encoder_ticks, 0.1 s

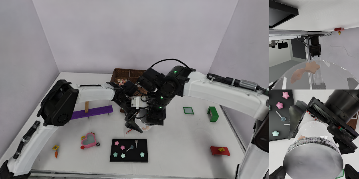R joints 56 103 96 -66 7 -33, 245 -82 191, 27 17 -95, 96 -7 26, 85. L joints -44 140 112 -41 70 -105, 257 -71 109, -58 -75 -33, 77 -63 10, 93. Camera -163 -11 691, 75 0 -67, 2 -100 2
2680,3219,3139,1298,2132,1674,85,1544,3646,3318,1582,2844,852,93

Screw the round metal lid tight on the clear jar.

2680,3212,3136,1302,2132,1664,73,1545,3646,3319,1588,2846,852,93
